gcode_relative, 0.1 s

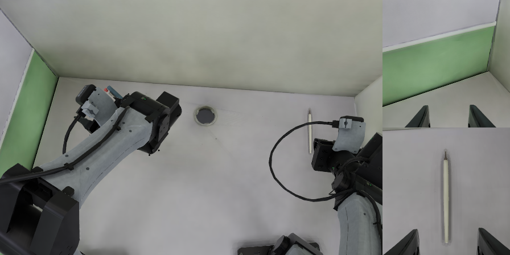R 262 -371 96, 69 -13 -71, -18 -98 0, 44. L 336 202 194, 47 85 -25, 87 -49 -3, 30. Camera 63 -19 765, 37 -2 -93, -7 -100 0

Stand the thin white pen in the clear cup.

T1 G91 G1 X0.0 Y0.0 Z0.0 A0.0 B0.0 C0.0 S45.0
T2 G91 G1 X-1.3 Y0.7 Z0.5 A0.0 B0.0 C0.0 S30.3
